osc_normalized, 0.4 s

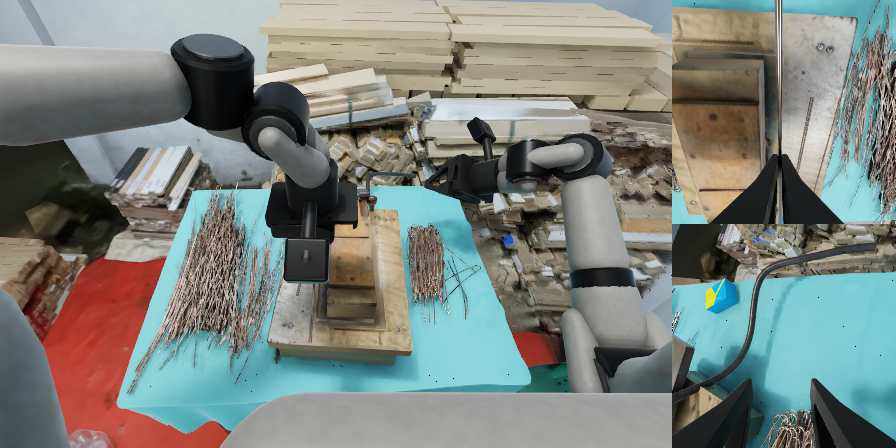R 578 -135 118, 54 57 -61, 26 -81 -52, 37. L 352 88 190, 1 1 -100, 1 100 1, 3. Base. Camera 64 60 530, 70 0 -71, 0 -100 0

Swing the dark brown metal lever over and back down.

[0.066, 0.183, -0.116, 0.109, 0.137, 0.009, 0.19, -0.095, -0.239, -0.024, -0.019, 0.000, 0.008, 1.00, 0.000, 0.000, 0.000]
